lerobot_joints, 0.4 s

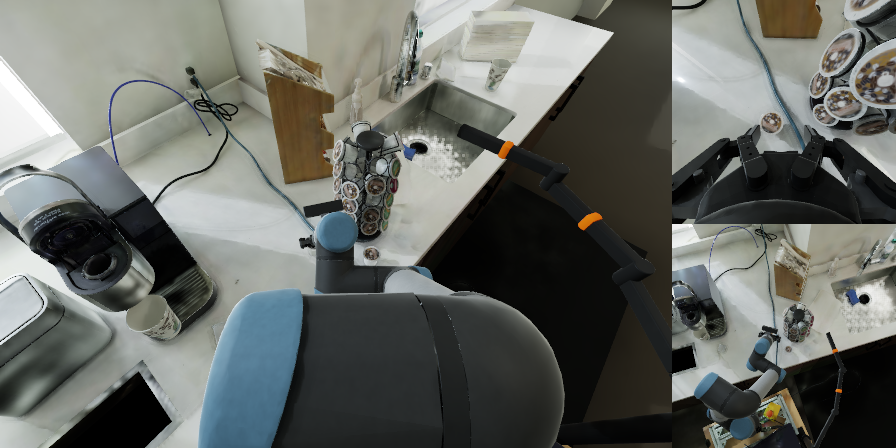R joints -236 -74 130 -175 -82 -14, 444 -354 91, 39 -32 -87, -64 -77 0, 68. Camera 151 1 817, 33 -47 -82, -81 -58 0
{"j1.pos": -235.8, "j2.pos": -73.7, "j3.pos": 130.0, "j4.pos": -175.3, "j5.pos": -82.0, "j6.pos": -14.0, "grip.pos": 80}

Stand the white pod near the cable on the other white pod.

{"j1.pos": -236.7, "j2.pos": -75.1, "j3.pos": 130.3, "j4.pos": -174.2, "j5.pos": -81.5, "j6.pos": -14.8, "grip.pos": 80}
